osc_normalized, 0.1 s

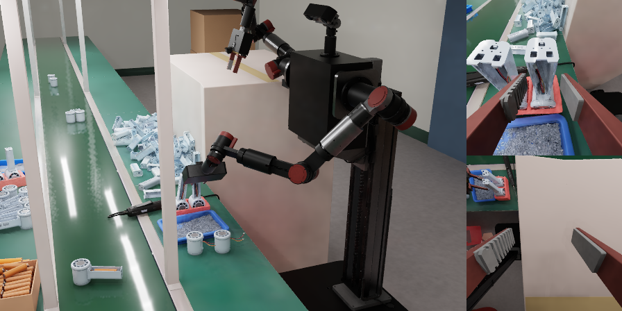R 184 -480 483, 31 0 -95, -1 -100 -1, 70. L 446 -133 139, -3 -80 -60, -100 4 0, 39. Camera 943 1615 903, -32 -88 -34, -94 34 0

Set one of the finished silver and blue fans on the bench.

[0.000, 0.000, 0.000, 0.000, 0.000, 0.000, -1.00, 0.002, -0.026, -0.012, 0.000, 0.000, 0.000, -0.08]
